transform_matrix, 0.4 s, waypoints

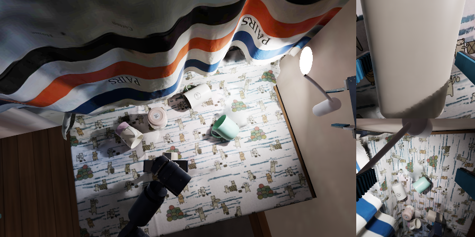R 380 -393 416, 29 0 -96, -96 1 -29, 91. L 338 102 41, 0 -7 -100, -23 -97 7, 92. Camera 298 76 1028, 24 -5 -97, -22 -98 0
right matrix: -0.008 -0.958 0.288 0.380 -1.000 0.009 0.002 -0.393 -0.005 -0.288 -0.958 0.416; gripper: 0.091
left matrix: 0.974 -0.227 0.000 0.338 -0.227 -0.972 -0.068 0.102 0.015 0.066 -0.998 0.041; gripper: 0.092

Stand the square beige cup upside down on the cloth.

right matrix: -0.008 -0.958 0.288 0.378 -1.000 0.009 0.002 -0.392 -0.004 -0.288 -0.958 0.414
left matrix: 0.945 -0.238 -0.224 0.357 -0.231 -0.971 0.056 0.104 -0.230 -0.001 -0.973 0.041
